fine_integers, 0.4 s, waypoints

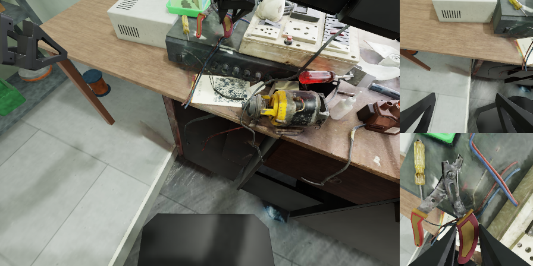R 672 -36 173, 36 10 -93, 15 -99 -4, 29. L 511 320 201, 64 -20 -74, -30 -95 0, 79. Base. Camera 217 26 410, 49 1 -87, 1 -100 0
67189,-3644,17340,-30098,-2141,-5694,2866,51143,32007,20141,27967,-4281,10839,7934,0,0,0

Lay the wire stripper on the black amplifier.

70568,-3203,13980,-30518,-185,-3722,0,51143,32001,20125,27835,-4335,10782,7960,6,-15,13
